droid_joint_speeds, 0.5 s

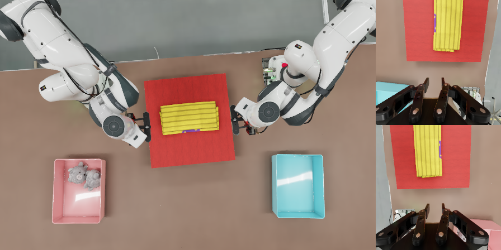R joints 18 -43 27 -153 21 112 -60, 222 -273 277, -4 0 -100, 100 1 -4, 36. L joints -43 -32 -10 -150 -8 118 41, 217 237 276, -4 -1 -100, -100 -4 4, 36. Camera 336 -38 1519, -9 1 -100, 8 100 0

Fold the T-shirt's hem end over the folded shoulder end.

done
